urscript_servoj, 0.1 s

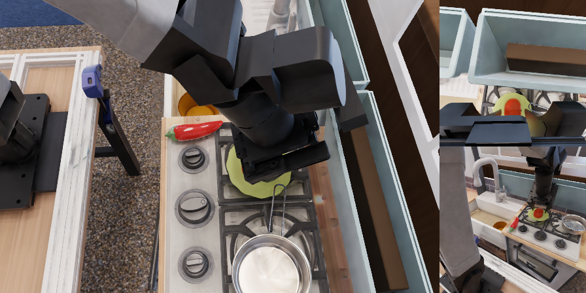R joints -12 101 67 -29 -8 -15, 374 -67 52, 47 4 -88, 9 -100 0, 54. Camera 299 -272 506, 3 45 -89, 100 -7 0
servoj([-0.2056, 1.7559, 1.1702, -0.5103, -0.1326, -0.2674])
rq_move(70)

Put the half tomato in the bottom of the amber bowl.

servoj([-0.2082, 1.7737, 1.1511, -0.5046, -0.1389, -0.2668])
rq_move(71)
